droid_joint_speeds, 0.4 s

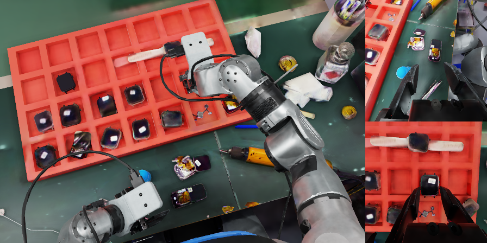R joints -62 -21 27 36 83 60 -47, 388 -93 50, 44 2 -90, 3 -100 -1, 36. L joints 0 55 -24 -48 -13 46 -42, 156 51 52, 15 -69 -70, -97 -22 1, 48. Camera 102 14 716, 29 -8 -96, -26 -97 0

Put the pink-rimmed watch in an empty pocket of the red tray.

[0.00, 0.00, 0.02, 0.03, -0.03, -0.02, 0.05, 0.69, -0.01, -0.08, -0.13, 0.04, 0.06, -0.03, 0.08, 0.42]
